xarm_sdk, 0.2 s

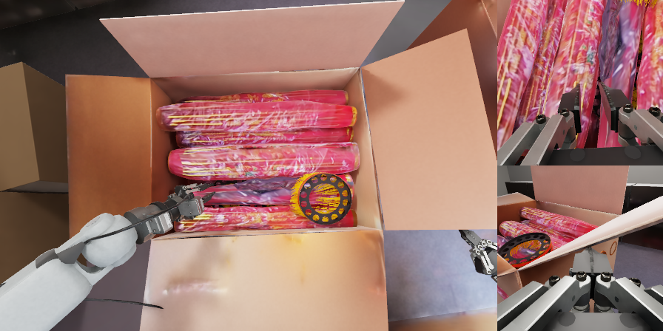R 378 -497 835, 78 61 -14, 62 -79 0, 0. L 477 152 797, 37 -49 -79, -93 -26 -27, 20. Camera 444 8 1506, 14 5 -99, 0 -100 -5
right.set_servo_cartesian([377.6, -496.6, 834.9, -178.2, -81.8, 36.4])
right.set_gripper_position(0)
left.set_servo_cartesian([477.0, 151.5, 797.3, -160.8, -33.5, -85.3])
left.set_gripper_position(167)

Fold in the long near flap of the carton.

right.set_servo_cartesian([378.5, -448.5, 882.2, -181.4, -81.9, 45.6])
left.set_servo_cartesian([421.9, 193.2, 819.0, -159.1, -40.2, -80.5])
left.set_gripper_position(0)
